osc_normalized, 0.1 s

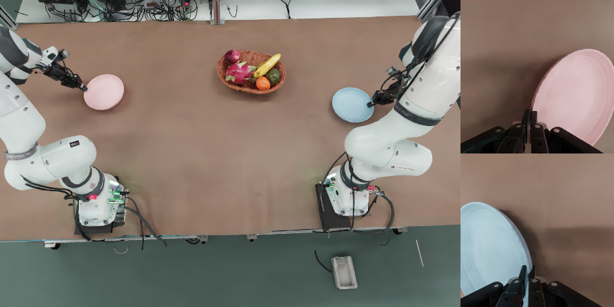R 374 -735 33, -2 49 -87, -4 -87 -49, 3. L 506 672 45, -8 -51 -86, -12 -85 52, 2. Camera -301 -8 1137, 37 -2 -93, -4 -100 1

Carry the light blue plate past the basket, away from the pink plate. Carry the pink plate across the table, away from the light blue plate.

[0.002, 0.000, -0.001, 0.000, 0.000, 0.000, 1.00, 0.000, 0.000, 0.000, 0.000, 0.000, 0.000, 0.99]
